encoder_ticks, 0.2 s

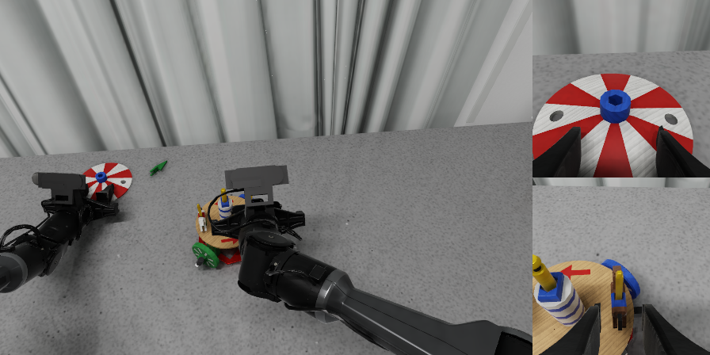R joints 48 99 -81 -49 46 70, 396 -49 121, 78 5 -62, 4 -100 -3, 27. L joints 2 116 -68 27 -25 -24, 559 279 22, 92 -15 -37, -16 -99 0, 47. Camera 2 -30 654, 66 -7 -75, -10 -99 0
2596,3174,1127,1489,2575,2843,27,2069,3363,1270,2360,1764,1780,47

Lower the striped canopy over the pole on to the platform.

2596,3174,1127,1489,2575,2843,27,2069,3337,1267,2351,1775,1777,46
